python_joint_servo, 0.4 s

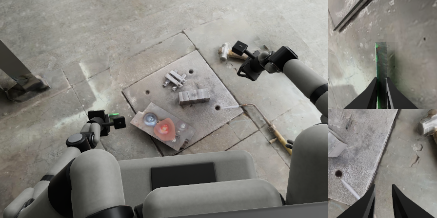R joints -28 47 -37 -82 16 37 -39, 504 -284 136, 27 28 -92, 73 -68 0, 21. L joints 10 54 -22 -98 -37 3 -19, 409 269 22, 57 -22 -79, -81 -3 -58, 11. Camera 28 69 985, 38 -4 -92, -10 -100 0
right.servo_j([-0.495, 0.819, -0.648, -1.438, 0.278, 0.651, -0.687])
right.gripper.move(0.021)
left.servo_j([0.182, 0.940, -0.384, -1.707, -0.651, 0.050, -0.329])
left.gripper.move(0.011)

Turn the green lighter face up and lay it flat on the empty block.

right.gripper.move(0.022)
left.servo_j([0.267, 0.854, -0.336, -1.607, -0.810, -0.033, -0.027])
left.gripper.move(0.025)
